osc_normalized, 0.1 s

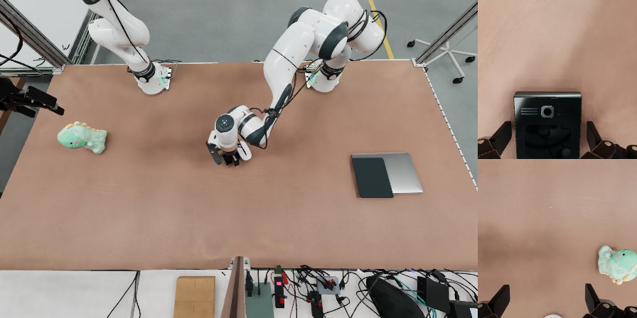R 512 -550 471, -7 6 -100, 3 -100 -6, 90. L 476 -33 5, -1 0 -100, -88 -47 1, 89. Camera 824 28 935, -34 -2 -94, 0 100 -2

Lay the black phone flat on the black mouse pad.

[0.000, 0.000, 0.000, 0.000, 0.000, 0.000, -1.00, 0.000, 0.000, 0.000, 0.000, 0.000, 0.000, -0.10]
